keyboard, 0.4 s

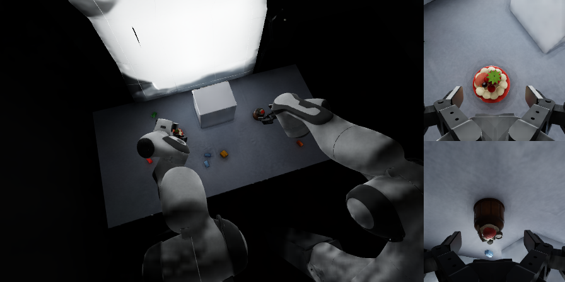R 273 929 462, -44 82 36, -64 -1 -76, 85. L -183 938 345, 12 87 47, 97 -1 -24, 85. Camera 1009, 0 95 32, 100 0 0

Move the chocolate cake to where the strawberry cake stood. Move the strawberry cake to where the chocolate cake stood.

R> a11 f33 w11 L> d2 f33 w14 x1
